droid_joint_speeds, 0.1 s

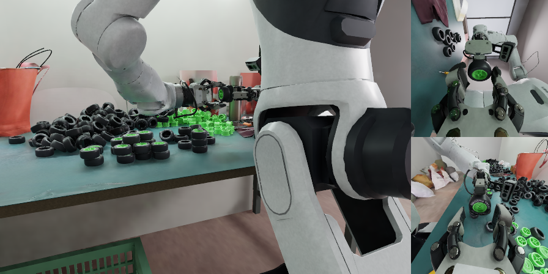R joints -11 -53 -41 -84 -40 -17 -53, 320 10 178, 0 100 0, 100 0 0, 63. L joints 66 -55 -42 -77 -40 -26 -61, 322 35 179, 0 -100 0, 0 0 100, 52. Camera -503 471 248, 89 -40 -23, -41 -91 0

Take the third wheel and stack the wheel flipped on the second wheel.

[-0.01, -0.07, 0.03, 0.02, 0.04, 0.01, 0.04, 0.47, 0.00, 0.00, 0.00, 0.00, 0.00, 0.00, 0.00, 0.71]
